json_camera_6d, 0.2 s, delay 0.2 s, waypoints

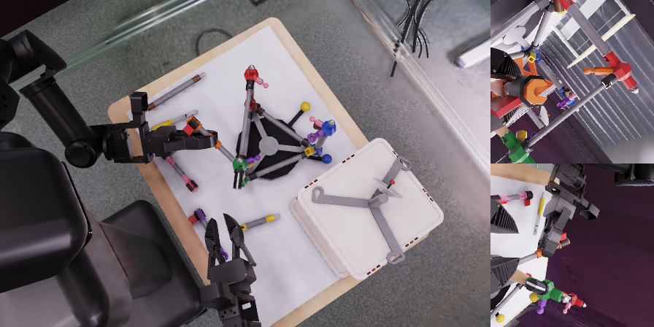R -53 127 885, -23 -85 47, 90 -37 -23, 27. L -82 -61 1003, 99 -3 -10, -8 41 -91, 19. Camera 1102, 0 -25 -97
{"right": {"position": [-0.053, 0.127, 0.885], "rotation": [-0.375, -0.372, -0.849, 0.898, -0.373, -0.233], "gripper": 0.027}, "left": {"position": [-0.082, -0.061, 1.003], "rotation": [-0.070, -0.912, -0.404, -0.082, 0.409, -0.909], "gripper": 0.019}}

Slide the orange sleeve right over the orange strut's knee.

{"right": {"position": [-0.053, 0.127, 0.886], "rotation": [-0.376, -0.373, -0.848, 0.898, -0.372, -0.235], "gripper": 0.028}, "left": {"position": [-0.080, -0.062, 1.007], "rotation": [-0.072, -0.913, -0.401, -0.081, 0.407, -0.910], "gripper": 0.000}}
